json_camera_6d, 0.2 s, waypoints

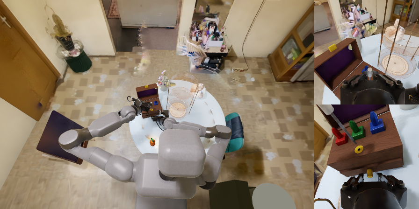R -37 108 1428, -45 -10 89, 89 -3 45, 31. L -47 -8 1288, 47 -22 85, 79 55 -29, 13. Camera 1331, 0 -48 -88
{"right": {"position": [-0.037, 0.108, 1.428], "rotation": [0.016, -0.994, -0.105, 0.895, -0.033, 0.446], "gripper": 0.031}, "left": {"position": [-0.047, -0.008, 1.288], "rotation": [0.402, -0.808, -0.430, 0.786, 0.546, -0.291], "gripper": 0.013}}

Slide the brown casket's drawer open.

{"right": {"position": [-0.037, 0.108, 1.428], "rotation": [0.015, -0.994, -0.106, 0.895, -0.034, 0.446], "gripper": 0.027}, "left": {"position": [-0.047, -0.008, 1.288], "rotation": [0.400, -0.809, -0.430, 0.787, 0.544, -0.292], "gripper": 0.000}}
